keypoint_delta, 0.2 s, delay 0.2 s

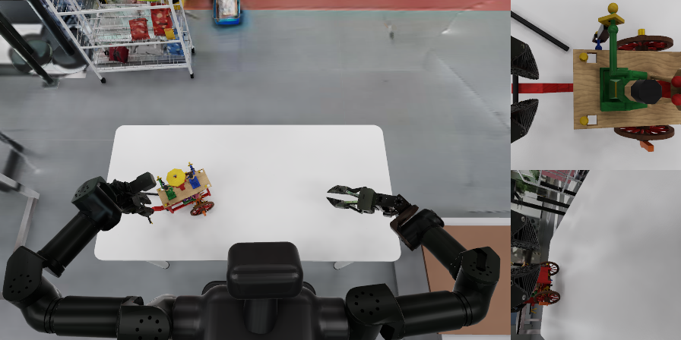R 260 1194 380, -81 49 30, -26 15 -95, 17. L -406 1223 345, 22 97 10, 44 0 -90, 24. Camera 1346, -1 93 37, 100 1 0

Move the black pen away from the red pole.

R500500500499500496501499504 L469481537475506482489504497
